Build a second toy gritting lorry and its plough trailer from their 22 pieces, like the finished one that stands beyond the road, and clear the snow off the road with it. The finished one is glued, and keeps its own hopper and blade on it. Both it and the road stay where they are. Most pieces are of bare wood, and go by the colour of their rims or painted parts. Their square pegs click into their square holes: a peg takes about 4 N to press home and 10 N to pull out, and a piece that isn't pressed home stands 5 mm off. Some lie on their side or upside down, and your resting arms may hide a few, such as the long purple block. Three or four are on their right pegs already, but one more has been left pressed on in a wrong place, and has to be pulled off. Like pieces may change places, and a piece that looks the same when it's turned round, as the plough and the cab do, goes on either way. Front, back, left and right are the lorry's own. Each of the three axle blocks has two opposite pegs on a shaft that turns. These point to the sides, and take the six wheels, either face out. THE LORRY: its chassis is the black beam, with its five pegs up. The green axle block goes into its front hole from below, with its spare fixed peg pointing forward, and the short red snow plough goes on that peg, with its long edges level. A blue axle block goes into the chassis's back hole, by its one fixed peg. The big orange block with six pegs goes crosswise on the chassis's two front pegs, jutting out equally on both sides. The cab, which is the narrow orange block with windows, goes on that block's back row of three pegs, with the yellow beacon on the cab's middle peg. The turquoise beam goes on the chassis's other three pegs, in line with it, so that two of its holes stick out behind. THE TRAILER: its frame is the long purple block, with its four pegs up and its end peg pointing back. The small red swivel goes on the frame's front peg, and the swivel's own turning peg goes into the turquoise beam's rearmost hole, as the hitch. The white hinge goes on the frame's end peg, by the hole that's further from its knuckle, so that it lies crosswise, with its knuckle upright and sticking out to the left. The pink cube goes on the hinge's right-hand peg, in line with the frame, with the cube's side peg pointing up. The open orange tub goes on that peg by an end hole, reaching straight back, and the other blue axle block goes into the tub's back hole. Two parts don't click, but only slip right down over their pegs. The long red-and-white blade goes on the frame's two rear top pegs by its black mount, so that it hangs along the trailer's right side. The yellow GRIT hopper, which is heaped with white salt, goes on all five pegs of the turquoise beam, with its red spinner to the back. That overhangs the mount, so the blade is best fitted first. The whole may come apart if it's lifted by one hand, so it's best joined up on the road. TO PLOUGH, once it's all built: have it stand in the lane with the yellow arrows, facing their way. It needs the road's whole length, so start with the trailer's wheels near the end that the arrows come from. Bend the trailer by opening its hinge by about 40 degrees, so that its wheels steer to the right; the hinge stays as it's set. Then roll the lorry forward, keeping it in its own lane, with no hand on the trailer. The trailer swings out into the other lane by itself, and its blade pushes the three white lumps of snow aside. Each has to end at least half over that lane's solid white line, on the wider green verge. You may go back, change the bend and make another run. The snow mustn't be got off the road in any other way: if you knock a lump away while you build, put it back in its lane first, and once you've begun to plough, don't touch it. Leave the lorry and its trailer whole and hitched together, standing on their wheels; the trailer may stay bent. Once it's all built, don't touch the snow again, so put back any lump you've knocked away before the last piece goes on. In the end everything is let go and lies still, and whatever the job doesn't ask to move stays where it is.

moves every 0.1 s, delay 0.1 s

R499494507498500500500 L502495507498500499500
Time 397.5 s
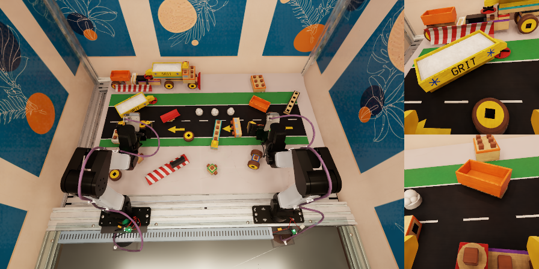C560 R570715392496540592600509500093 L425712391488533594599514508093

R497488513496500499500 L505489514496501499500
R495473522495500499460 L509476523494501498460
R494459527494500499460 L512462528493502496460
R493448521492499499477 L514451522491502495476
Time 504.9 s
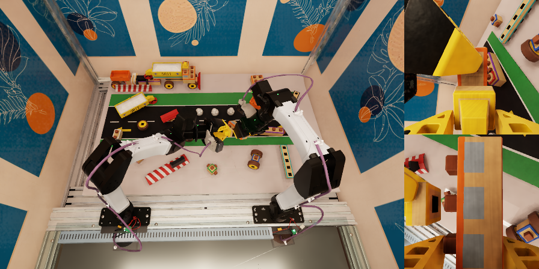C560 R538688359460592501585536538042 L527687363595526518484589456030

hold
hold
L503501503
L505502504
L505501503
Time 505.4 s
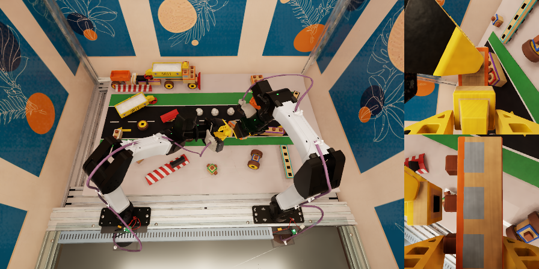C560 R538688359460592501585536538042 L527688364595526518485588456030

L503500501
L501498500
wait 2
L501498500499499499490
L501498500499500498490
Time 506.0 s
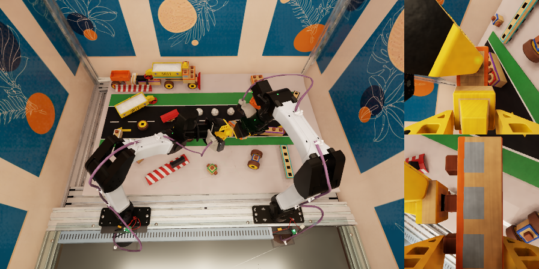C560 R538688359460592501585536538042 L528688364595526518485588455030

L501498500
hold
hold
hold
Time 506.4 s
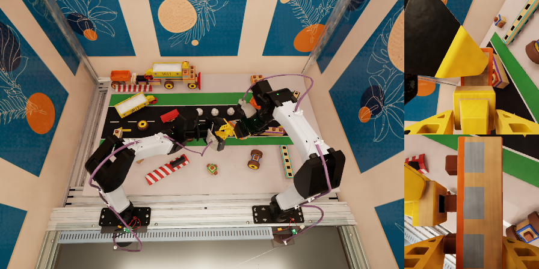C560 R538688359460592501585536538042 L528687364595524519486588455031

hold
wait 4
L500502499500500499490
L500502499
L499503499
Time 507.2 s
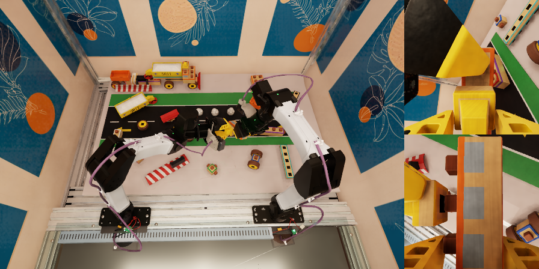C560 R538688359460592501585536538042 L529687365595523519487589456031

L499504498
L498505498
L498506498
L498506498
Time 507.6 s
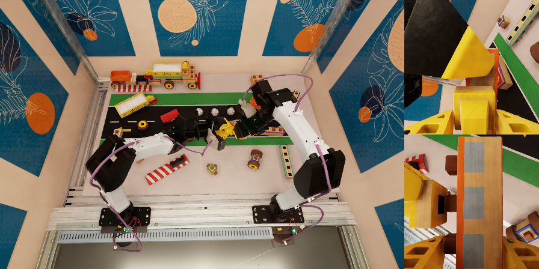C560 R538688359460592501585536538042 L529686365596522519488589456030

L498506497
L498506497
L498506497
L498506498
L498506498
L498506498
L498506498
L498506498
L498506497
L499505498
L499502499
hold
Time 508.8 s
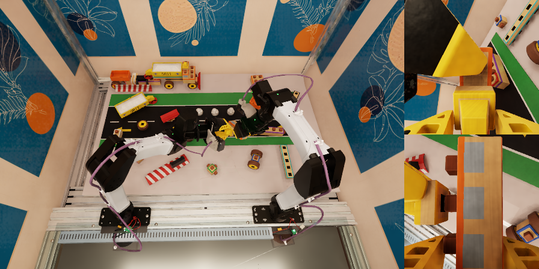C560 R538688359460592501585536538042 L528688365595523519487589455030

hold
L501501500
L502501500
L502502500
L503502501
L504501501
L505500501
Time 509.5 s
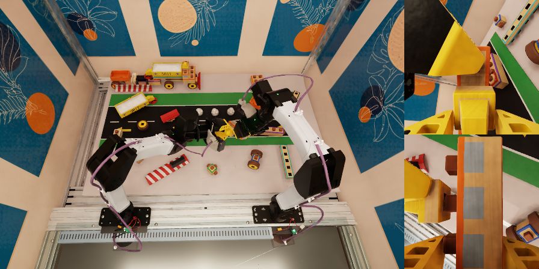C560 R538688359460592502585536538042 L529689365595524519487588455030

L505499501
L504498501
R498499499 L504497501
R498499499 L504496501
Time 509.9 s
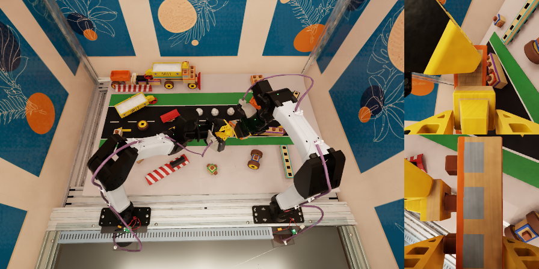C560 R539689359461592502586535538042 L529689365595524518487588455030

R498499499 L504496501
R498499499 L504496501
R498499499 L504496501
R498499499 L504496501
R498499499 L504496501
R498499499 L503496502
R498499499 L502495502
R498499499 L502495502
R498499499 L502495502
R498499499 L502495502
R498499499 L502495502
R498499499 L502496502
R498499499 L501496502
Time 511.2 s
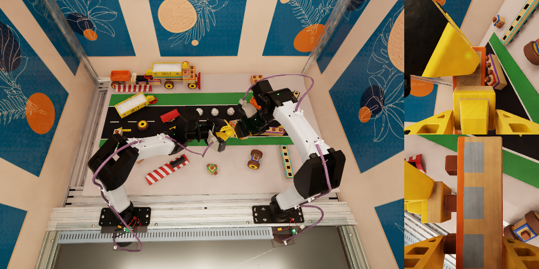C560 R539689359461592502586535537042 L529689365595524518487588455031

R498499499 L501496501
R498499499 L501496501
R498499499 L501496501
R498499499 L501496501
R498499499 L501496501
R498499499 L500497501
R498500499 L500498501
R498500499 L500498501
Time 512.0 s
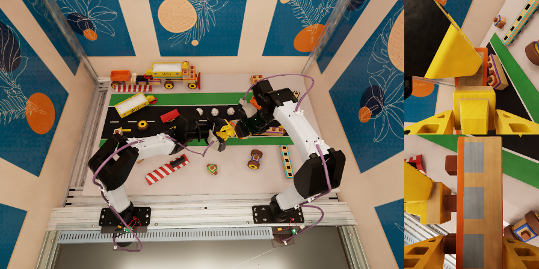C560 R539689359461592502586535537042 L530689365596523518487588455031

R498500499 L500498500
R498500499 L502492504501499499490
R498500498 L503485507503499498490
R498500498 L503483508503499497490
R498500498 L502484507503499497490
R499501498 L498491508503498498490
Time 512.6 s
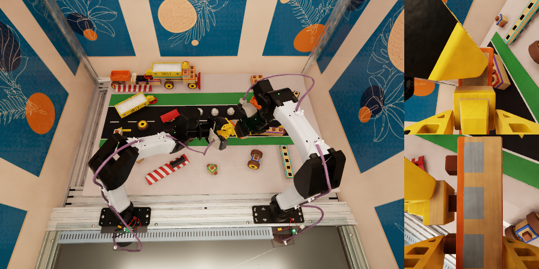C560 R539688359460592502586536537042 L530688366595524519487588454031

R499501498 L495499511502497499490
R499501498 L494506507501498500490
R499501498 L494514503499499501490
R499501498 L498515496498501501490
R499501498 L500515490498502501490
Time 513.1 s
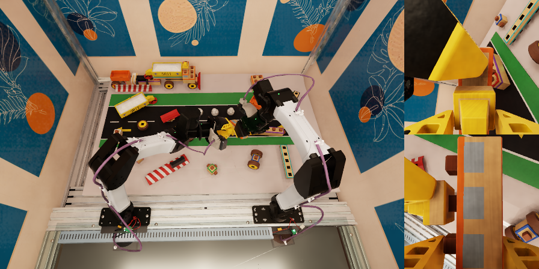C560 R539688360460592502586536537042 L530688366595524519487588455031

R499501498 L500509490499502500490
R499501498 L502503488500503499490
R499501498 L503497492501502498490
R499501499 L502491495502501497490
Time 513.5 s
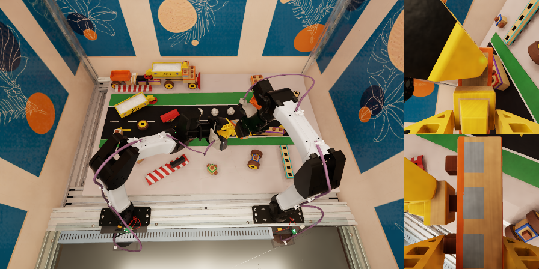C560 R539688359460592502586536536042 L531688365595524518486588454031

L500491500502500497490
L498490504503499497490
L497495506502499498490
L495499507501498499490
L495503505501499500490
L495507502500499500490
L497507499500500500490
L498507496499501500490
L498504496
L499501495500501499490
L500499497
L499497498501501498490
L499499499501500499490
L498500500
L499501501
L501501501
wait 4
R497500498500499501490 L503502502500501500490
R495498497499498503490 L505504502498502502490
R490496495499497505490 L505505502498501502490
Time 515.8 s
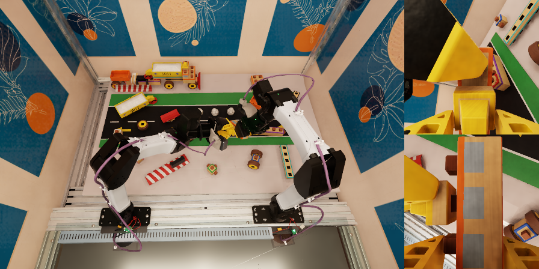C560 R540689359462592503586535537042 L531689366595524518486588455031

R485493492498496509490 L503506501498500503490
R479490489497494512490 L502507501498500503490
R475488487497493514490 L502509501498499503490
R472485486497492516490 L502511501498499503490
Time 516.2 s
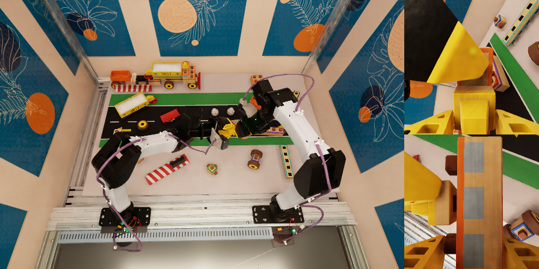C560 R540689360463593503587534537042 L532689366595525517486588454031

R469483484496491518490 L502512501498499504490
R469484484496491518490 L502513501499498502490
R469484484496492518490 L502513500500497500490
R469483484496492518490 L502512500499496503490
R469483484496492518490 L502511500499495506490
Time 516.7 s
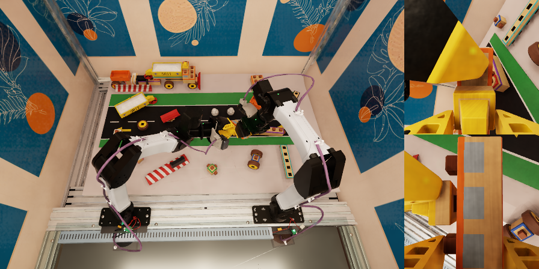C560 R540689360463593503587533537042 L532689366595524517486588454031

R469483484496492518490 L502511501497498507490
R469483484496492518490 L502510502496501507490
R469483485497492518490 L501511502497502504490
R468483485496492518490 L500512502498502499490
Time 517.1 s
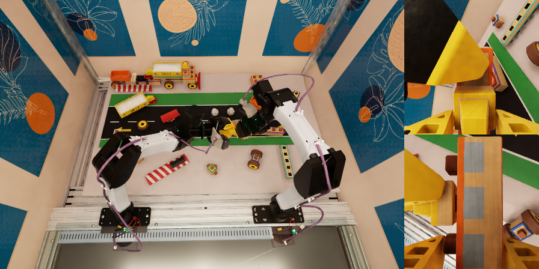C560 R540689359463593503587533537042 L533689366595527516483587454031

R475488488497494514490 L500508500499500499490
R481491491498496511490 L499505499
R485493493498497509490 L498503499499497500490
R489496495498498506490 L498502498
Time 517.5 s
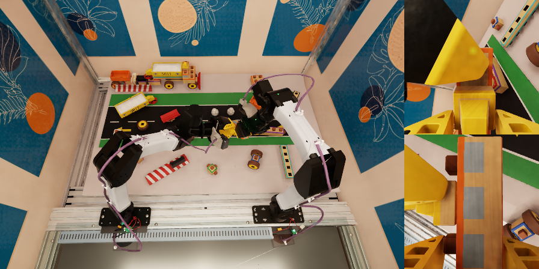C560 R540689359463593503587534537042 L533689366595526515483587454031

R492497496498499505490 L497500498500498500490
R495498497499499504490 L497499498
R497500498499500502490 L497498498500499499490
R499501499499500501490 L497497497
R501502500499501500490 L497496497
R504503501499502498490 L497495497
R505503501 L497495497
R504503501 L497495497
R504503501 L497495497
R504503501 L497495497
R504503501 L497495497
R504503501 L497495497
R504503501 L497495497
R504503501 L497495497
R504503501 L497495497
R500501499499501501490 L497497497
R496499498499499503490 L497499498
R496499498499500503490 L497499498500499499536
R496499498 L497499498500499499536
R497499498 L497499498500499500529
R506501503 L495502498
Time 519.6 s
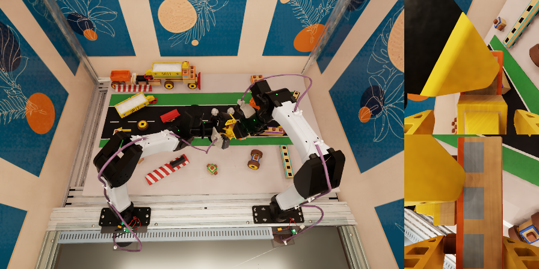C560 R536688358458591500583539540042 L534688366596524515485588454065

R510503505500504497490 L494503498
R511503505500504496490 L494503498
R512503505501504496490 L494503498
R512503505501504496490 L494503498
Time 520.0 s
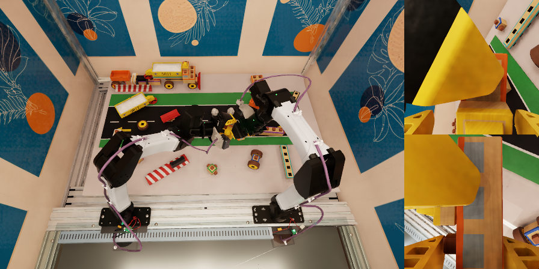C560 R536688357457590499583540540042 L534688366596524516485588454065

R512504505501504496490 L494503498
R512504505500505496490 L488501497
R512504505500505496490 L483499496
R512504506500505495490 L477494496
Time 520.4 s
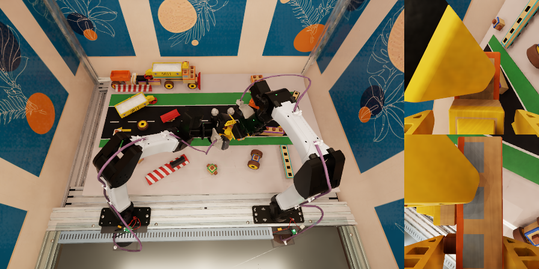C560 R536688357457590499582540540042 L532689365595525516485587453065

R512504506501505495490 L473492497
R513504506501505495490 L468493497
R512504506501505495490 L467496494
R512504506501505495490 L469499491499503501500
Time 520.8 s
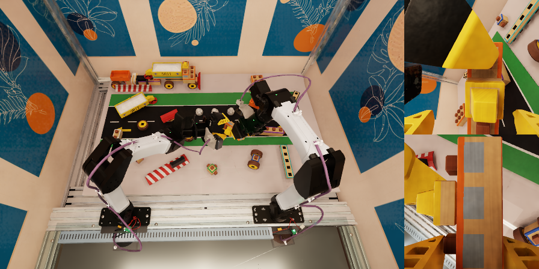C560 R535688357457590499582540540042 L524685365595523520488588454065

R512504506501505495490 L471501491500503501500
R509509499500506492490 L467505493504501498500
R506515492499507489490 L462506495509499495500
R502522481499510484490 L459503495514497492500
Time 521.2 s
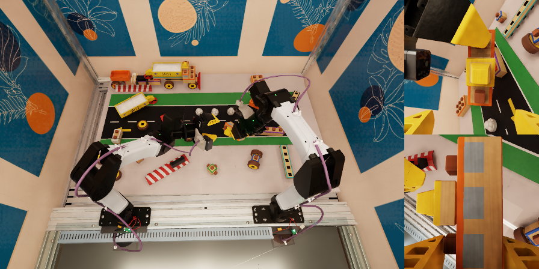C560 R534690355458591497583539540042 L513687364595523523490588454065

R501523477501512481490 L461493494518496490500
R506516484504513483490 L472485495518498490500
R509514487508516483490 L476480494518499490500
R511518487510518482490 L477482493518499491500
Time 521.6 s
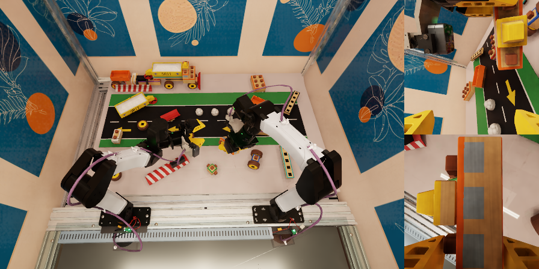C560 R530698345471595493588530537042 L502688363594513532499593463065

R511519484511518481490 L476487491516498493500
R512520484515520482490 L478488490515499494500
R514520487519522483490 L479487490515499494500
R515517493520522486490 L482488491513499495500
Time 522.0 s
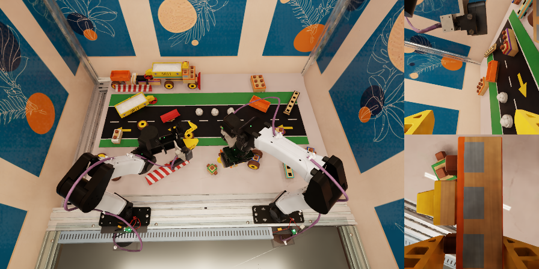C560 R529706332486599498593514534042 L495687360593504537507596473065

R517516496524523489490 L485490491512500496500
R517517498528524491490 L488490492511500497500
R516511504525521493490 L491492494509501498500
R515508507528522498490 L493494495507501499500
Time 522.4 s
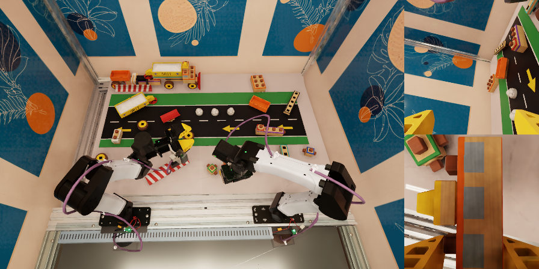C560 R531714321498599512596499527042 L491686358592498539511597480065

R515508510531523502490 L495495496506501500500
R516511506533521505490 L495498496505501500500
R516509509533521508490 L496499497504501501500
R510501518528520509490 L496500498503501501500
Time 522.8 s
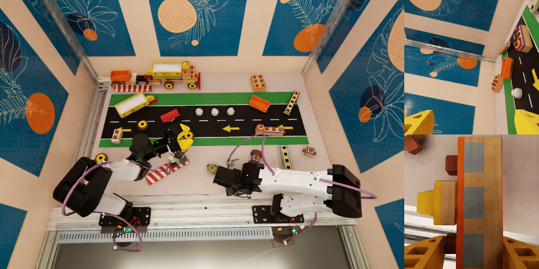C560 R535722316500595531598495518042 L490685358592495539512598483065

R506499523524518509490 L497500499503501501500
R503498525520515509490 L497501499503501501500
R504501522518512507490 L497501499503501501500
R504499520516510506490 L497502499503501502500
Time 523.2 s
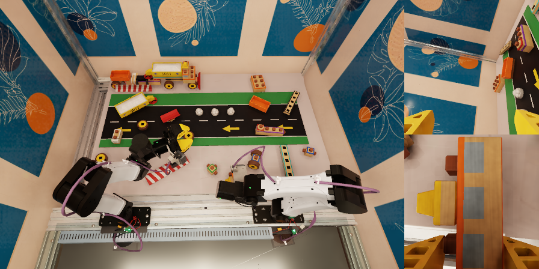C560 R536726317497592540600499510042 L490684358592495539513598483065

R503497520515509505490 L497502499502501502500
R503497520514508504490 L497503499
R503498520513508503490 L497503499
R504497520513507502490 L497503499
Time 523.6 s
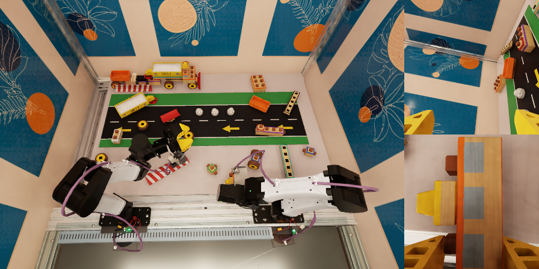C560 R535728317495590542600502508042 L490684358592494539513598484065

R504496519512507501490 L497503499
R506496519512507500490 L498503499
R506496519512507500490 L498504499
R507496519512507499490 L498504499
